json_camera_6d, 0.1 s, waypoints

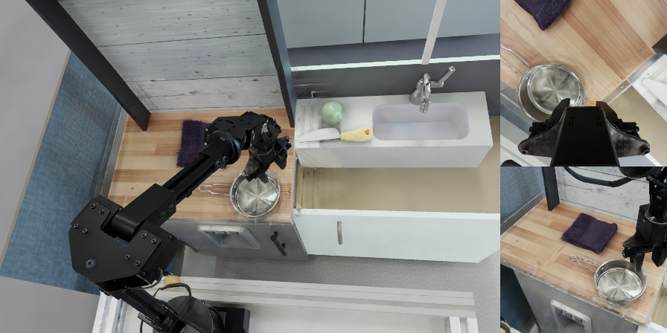R 38 5 727, 21 41 89, 76 -64 12, 34. Camera 703, -22 -40 -89
{"arm": {"position": [0.038, 0.005, 0.727], "rotation": [-0.615, -0.648, 0.449, 0.759, -0.640, 0.115], "gripper": 0.034}}

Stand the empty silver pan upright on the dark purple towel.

{"arm": {"position": [0.040, 0.008, 0.731], "rotation": [-0.611, -0.656, 0.442, 0.760, -0.643, 0.095], "gripper": 0.033}}
